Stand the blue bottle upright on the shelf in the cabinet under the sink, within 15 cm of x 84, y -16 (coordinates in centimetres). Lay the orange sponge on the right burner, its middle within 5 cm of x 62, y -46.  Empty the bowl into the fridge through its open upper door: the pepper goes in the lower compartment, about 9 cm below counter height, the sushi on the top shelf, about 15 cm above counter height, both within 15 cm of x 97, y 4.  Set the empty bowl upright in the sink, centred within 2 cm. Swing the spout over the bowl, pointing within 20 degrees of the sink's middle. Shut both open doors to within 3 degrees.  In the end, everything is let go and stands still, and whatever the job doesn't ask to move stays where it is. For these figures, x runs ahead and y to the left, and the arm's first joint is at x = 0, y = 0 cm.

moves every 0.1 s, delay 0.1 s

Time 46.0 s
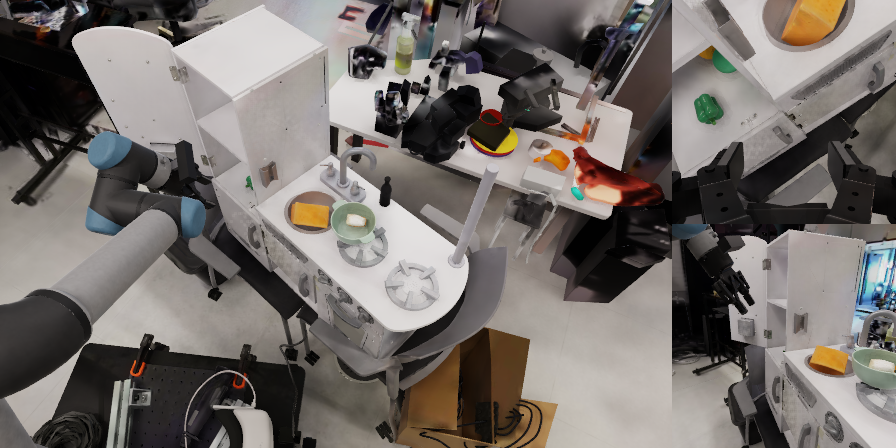C554 R416721429541585533525524406057

R501502499
R501502499
R500502499
R500502499
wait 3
R511502504499502502500
R542507511499507505500
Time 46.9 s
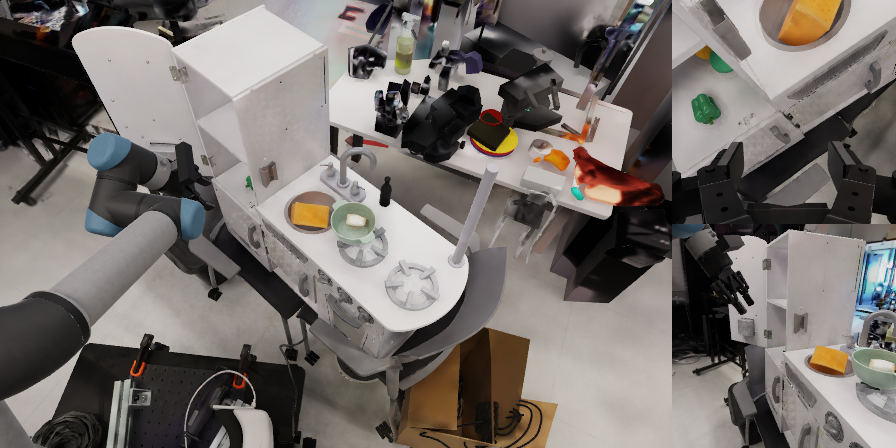C554 R417721428541585532525524406057

R585513519498515510500
R625519519498522515500
R651523510498527518500
R602516502499518512500
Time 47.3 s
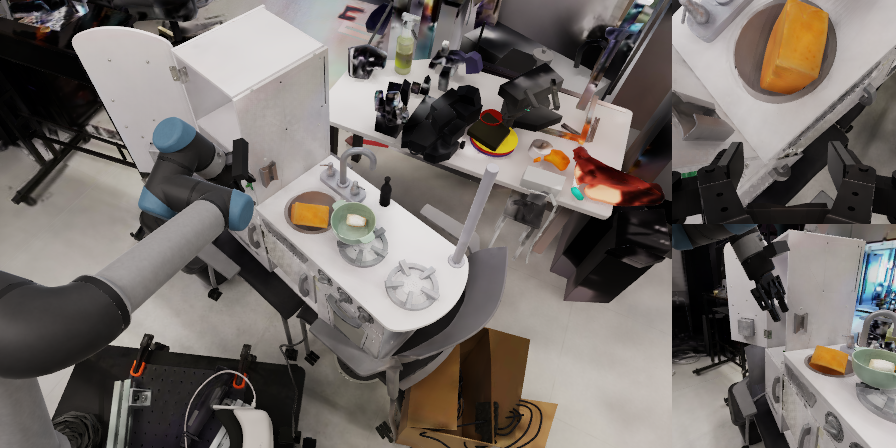C554 R449726434535591523502523403057

R603516492500518512500
R606517483501518513500
R628519475502522515500
R583514478501515510500
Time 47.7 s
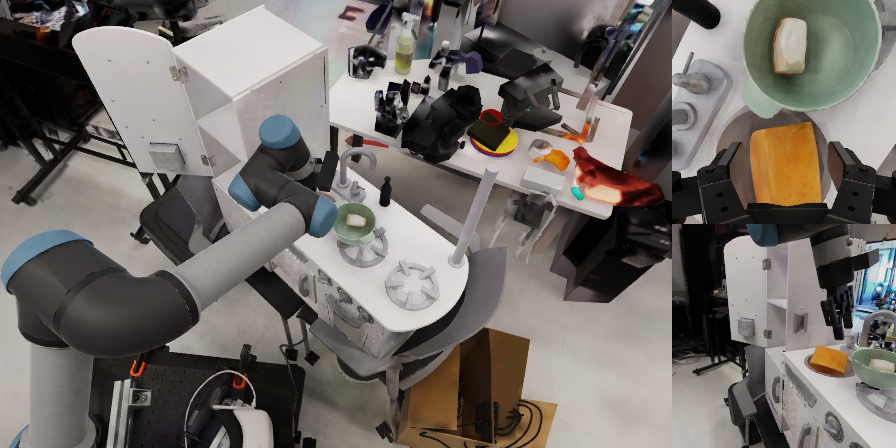C554 R490732431523596515474521406057

R538507489501507504500
R509503497
hold
hold
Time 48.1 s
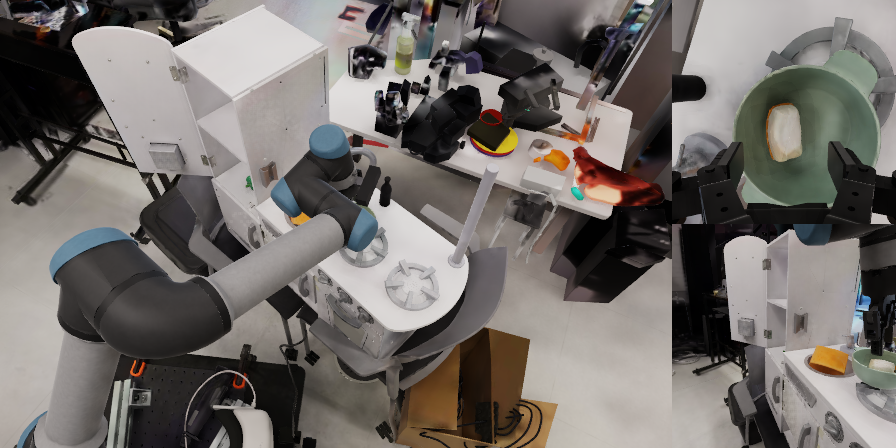C554 R506735427519597514464521409057

hold
R501504500501497499488
R502509500503494498488
R503513500503494498485
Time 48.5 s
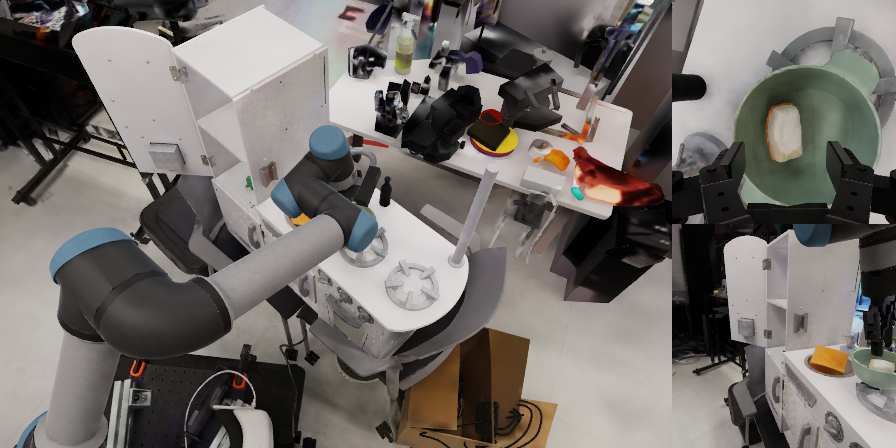C554 R506736427519597516466522408050

R504513501503495499495
R504513502
R503514502
R503515502
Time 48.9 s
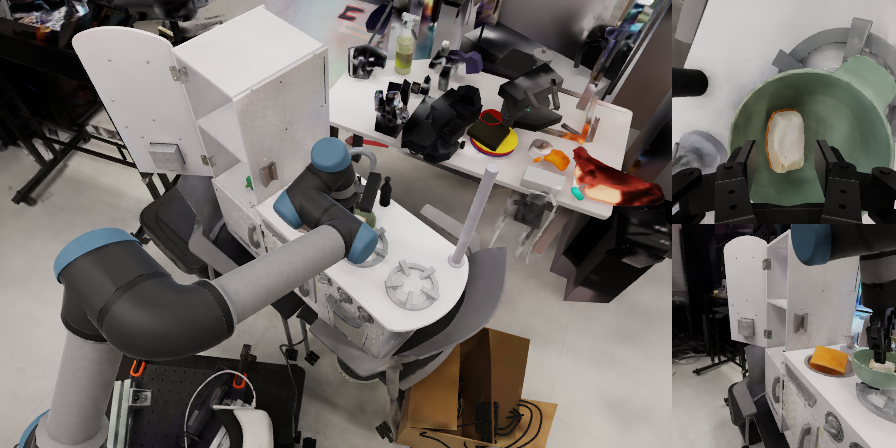C554 R507740428520596520472525407040

R503516502
R503516502
R503516502
R502511501
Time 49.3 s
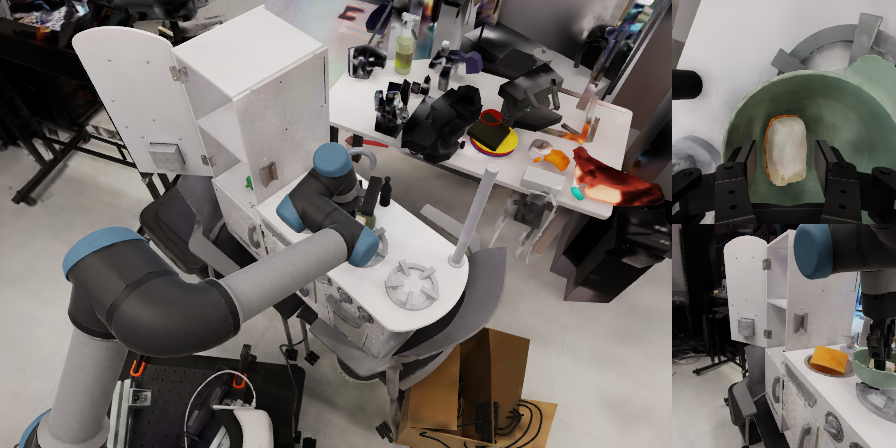C554 R508744429520596520472525407040

R501507500
R501503500499500500460
R501503500499500500460
R501502500500500500463
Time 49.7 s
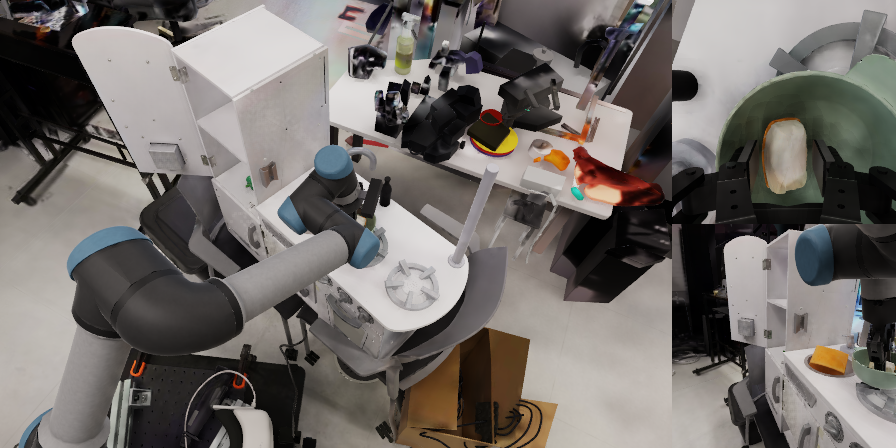C554 R508746429520596520472525407038

R499501500500500500472
R499501500500500500472
R499501499499500500472
hold
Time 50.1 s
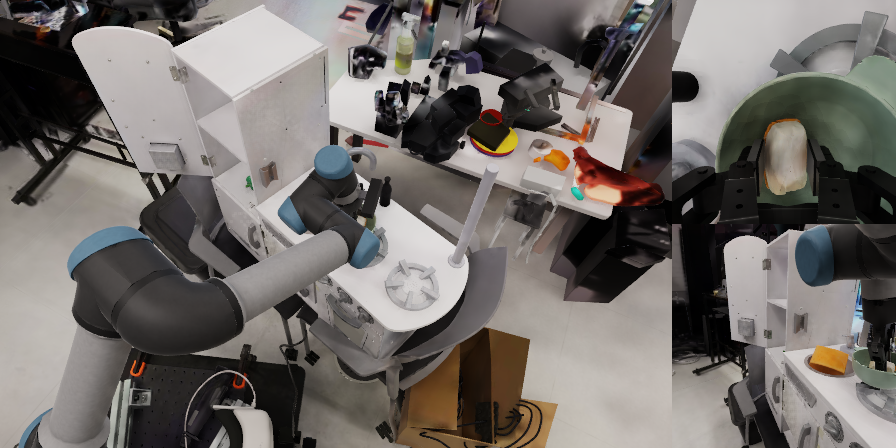C554 R508746429520596520472525407028

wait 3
R499495500
R499489499
R499484499
R500485500
R500484501
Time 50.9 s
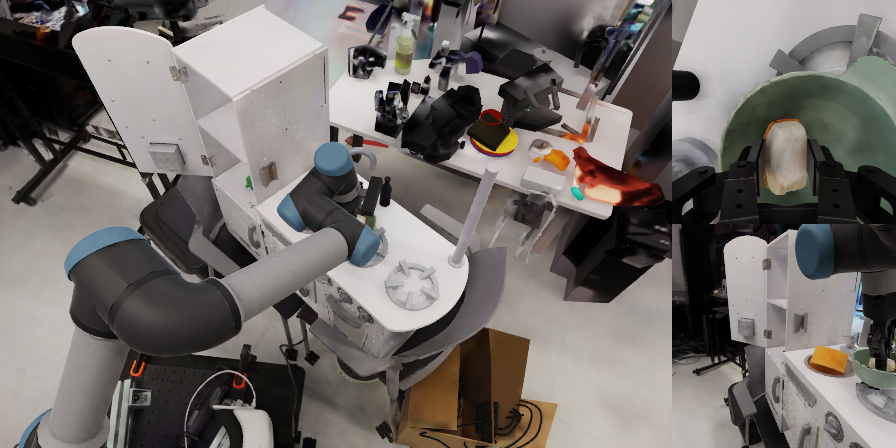C554 R508744428519596519472524407028

R500482501
R500478500
R500481501
R500481501
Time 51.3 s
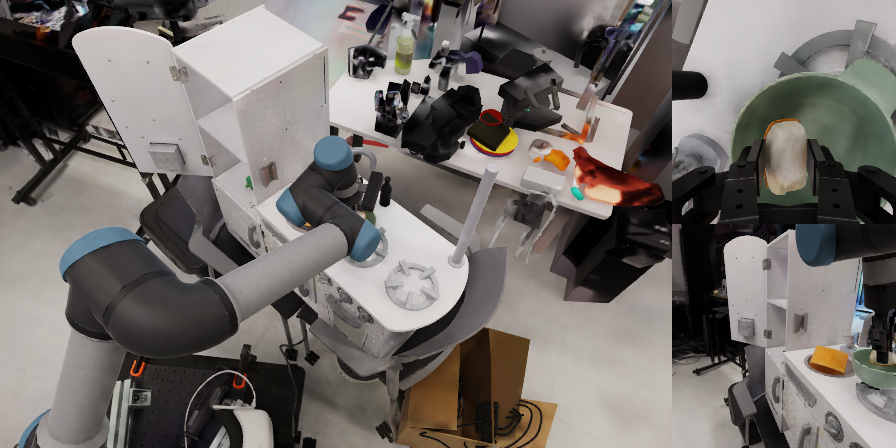C554 R508740428519596519472524407028

R500480501
R500477500
R500481500
R501487501
